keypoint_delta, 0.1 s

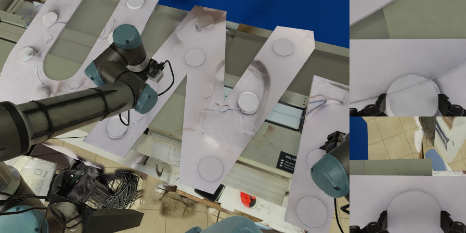R 376 798 140, 0 100 0, -39 1 -92, 81. L -188 859 460, 0 100 0, -57 0 -82, 82. Camera 870, -9 93 36, 100 9 0

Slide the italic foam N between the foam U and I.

R500503500496500490505499510 L500500500497500495503500505
